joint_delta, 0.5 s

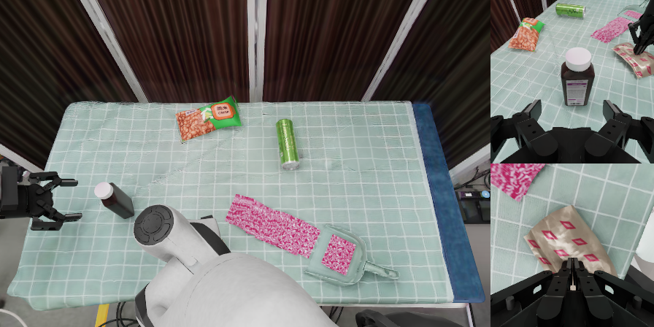R joints 39 16 11 -138 -9 154 82, 310 133 50, 1 -1 -100, -93 -36 0, 2. L joints 17 10 30 -138 -55 111 103, 395 440 136, 34 -67 -66, -89 -45 -1, 85. Camera 205 -50 869, 41 10 -90, 13 -99 -5

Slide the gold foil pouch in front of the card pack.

R486461507423522537497499 L500500500500500500500501
